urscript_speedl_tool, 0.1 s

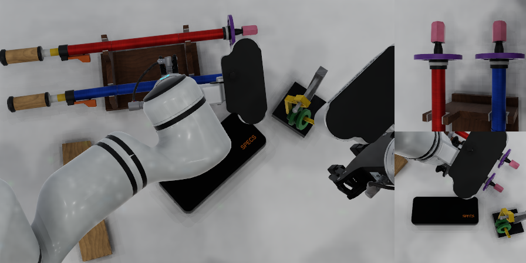R 173 690 147, -17 96 20, 74 0 67, 29. L -40 872 303, -8 91 42, 11 42 -90, 15. Camera 924, 0 97 26, 100 0 0

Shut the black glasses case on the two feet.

speedl(in_tool([0.000, 0.000, 0.000, 0.00, 0.00, 0.00]), a=5) # right
rq_move(132) # right
speedl(in_tool([0.004, 0.001, -0.002, 0.00, 0.00, 0.00]), a=5) # left
rq_move(150) # left
